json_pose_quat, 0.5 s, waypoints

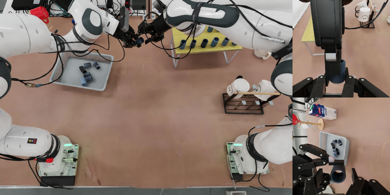R 517 53 314, -2 71 -70, 2 -70 -71, 65. L 513 71 292, 1 -71 -70, -100 -2 0, 33. Camera -91 18 1046, 36 1 -93, 0 -100 -1
{"right": {"position": [0.517, 0.053, 0.314], "rotation": [0.385, -0.923, -0.010, 0.004], "gripper": 0.065}, "left": {"position": [0.513, 0.071, 0.292], "rotation": [0.269, 0.658, -0.647, 0.274], "gripper": 0.033}}

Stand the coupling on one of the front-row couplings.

{"right": {"position": [0.515, 0.050, 0.314], "rotation": [0.383, -0.924, -0.010, 0.004]}, "left": {"gripper": 0.000}}
